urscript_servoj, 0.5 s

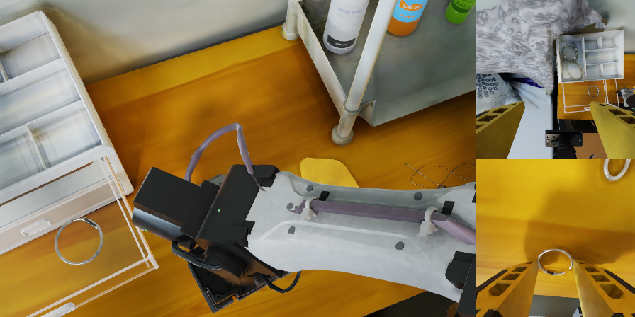R joints 43 94 49 -45 0 37, 186 -57 12, 0 0 -100, 10 -99 0, 47. L joints 12 78 99 -83 7 10, 282 268 310, 47 -2 -88, -1 -100 2, 94. Camera 68 1 743, 32 -14 -94, -39 -92 0
servoj([0.7465, 1.6418, 0.8496, -0.7816, 0.0080, 0.6440]) # right
rq_move(127) # right
servoj([0.2088, 1.3563, 1.7205, -1.4545, 0.1255, 0.1813]) # left
rq_move(1) # left

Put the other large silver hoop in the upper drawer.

servoj([0.7534, 1.5877, 0.9239, -0.9216, 0.0076, 0.6511]) # right
rq_move(142) # right
rq_move(0) # left
